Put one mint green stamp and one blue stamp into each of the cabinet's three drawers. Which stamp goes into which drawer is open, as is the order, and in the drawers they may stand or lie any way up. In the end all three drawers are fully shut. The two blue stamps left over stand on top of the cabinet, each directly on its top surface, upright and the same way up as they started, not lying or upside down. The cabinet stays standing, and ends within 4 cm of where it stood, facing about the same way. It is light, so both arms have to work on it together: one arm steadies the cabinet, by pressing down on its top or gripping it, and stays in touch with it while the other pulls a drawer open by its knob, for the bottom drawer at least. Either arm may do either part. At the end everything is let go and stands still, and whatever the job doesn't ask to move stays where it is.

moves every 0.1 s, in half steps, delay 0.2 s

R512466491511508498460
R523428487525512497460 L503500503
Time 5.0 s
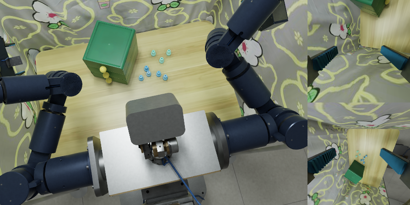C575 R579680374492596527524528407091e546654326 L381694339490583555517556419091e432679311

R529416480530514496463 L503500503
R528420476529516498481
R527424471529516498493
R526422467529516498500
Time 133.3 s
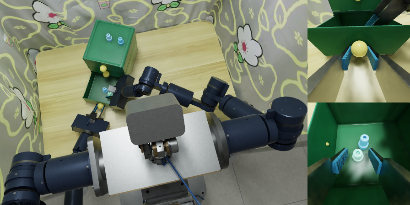C575 R442797339439577518529500596043e558746314 L433798324521543588597502476031e421747188

R538394503510522519500
R537394508512524519500
R535394518512526521500
R529396527510522519500
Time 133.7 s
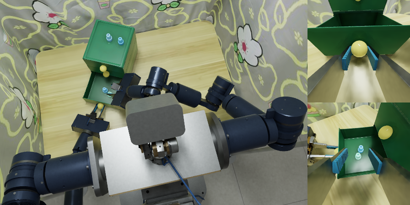C575 R448775338434570528538499592042e563748316 L433798324521543588597502476031e421747188

R525394536507518516500
R515392540504510509500
R509392541
R499390541
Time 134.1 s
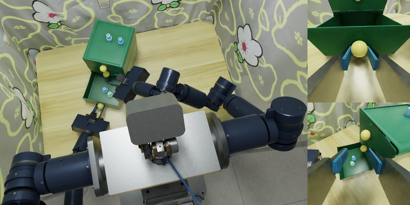C575 R455752345432560543553499585042e563747317 L433798324521543588597502476031e421747188

R493390541
R495438523e467462509
R499484504e488496491
hold
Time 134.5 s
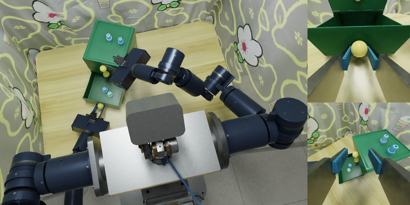C575 R455730354431558544553499585042e555736324 L433798324521543588597502476031e421747188

hold
hold
R493508513e499502496
R479524547e499508487
R471548582498500502500e499516477
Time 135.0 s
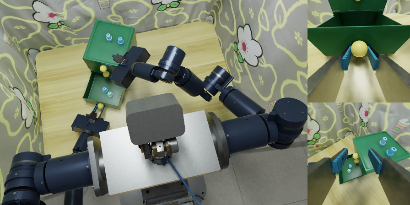C575 R454730354432559543553499585042e554736323 L433798324521543588597502476031e421747188

R474572597e500520471
R483582584e502518474
R492562552e500512482
R498528520e500504492
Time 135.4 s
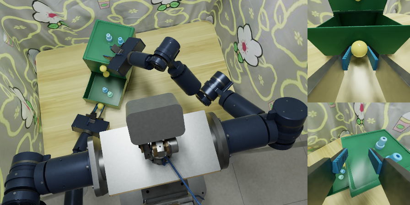C575 R449741371431559543553499585042e554738319 L433798324521543588597502476031e421747188

R499506504
hold
hold
hold
